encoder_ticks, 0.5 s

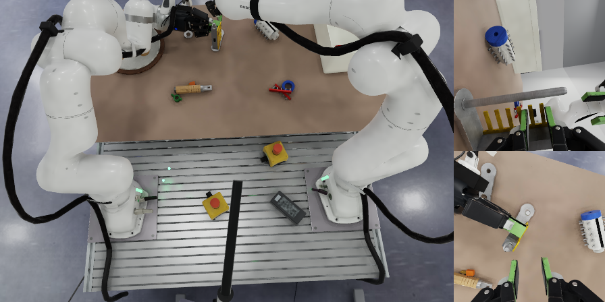R joints 9 15 31 -99 -13 122 26, 539 -10 191, 15 6 -99, 35 -94 -1, 36. L joints -4 42 -9 -95 -83 92 51, 572 22 91, -25 -97 0, 1 0 100, 28. Camera -219 21 1083, 29 -1 -96, -6 -100 -1
2154,2214,2404,925,1903,3431,2345,36,2004,2522,1950,965,1100,3095,2634,28

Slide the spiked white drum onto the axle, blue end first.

2072,2107,2399,805,2009,3480,2161,46,2031,2520,1968,971,1127,3065,2639,31
